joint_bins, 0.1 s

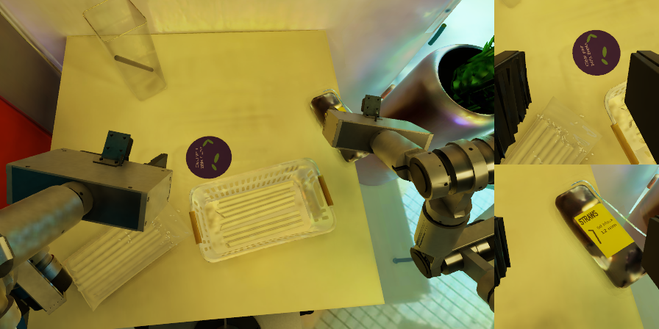R joints 132 -90 -84 -117 -9 119 26, 450 -295 224, 63 -14 -76, -23 -97 -1, 72. L joints 21 111 -54 -111 -15 138 -65, 356 89 316, 54 -16 -83, -28 -96 0, 50. Camera 190 -35 750, 32 -8 -94, -9 -99 5

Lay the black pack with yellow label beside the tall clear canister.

115 134 135 129 146 110 119 255 131 126 123 134 118 125 139 143
